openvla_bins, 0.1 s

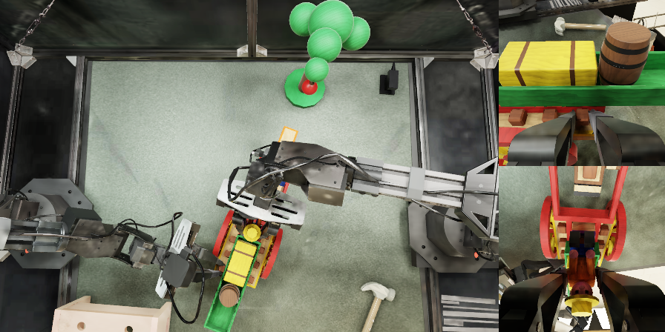R 5 127 675, -15 59 79, 96 29 -3, 28. L -64 212 735, 82 37 44, -35 93 -13, 11. Camera 861, 0 -15 -99

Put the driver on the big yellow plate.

128 128 129 128 128 128 0 128 128 128 128 128 128 0
